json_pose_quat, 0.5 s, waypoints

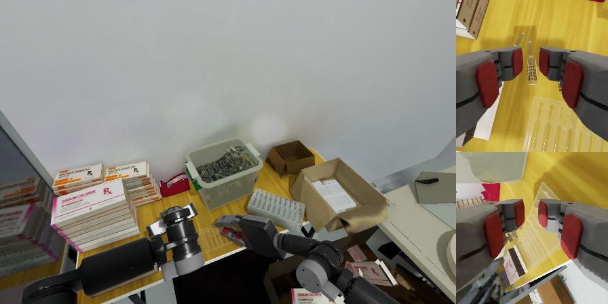R 517 20 39, 49 66 -57, -34 -46 -82, 29. L 526 224 37, 44 28 -85, 54 -84 0, 30. Base. Camera 79 -2 814, 75 0 -66, 1 -100 1
{"right": {"position": [0.517, 0.020, 0.039], "rotation": [0.439, -0.843, 0.275, -0.145], "gripper": 0.029}, "left": {"position": [0.526, 0.224, 0.037], "rotation": [0.075, -0.923, -0.272, -0.260], "gripper": 0.030}, "base": [0.000, 0.000, 0.000]}

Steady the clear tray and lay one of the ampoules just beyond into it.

{"right": {"gripper": 0.030}, "left": {"position": [0.524, 0.223, 0.019]}}
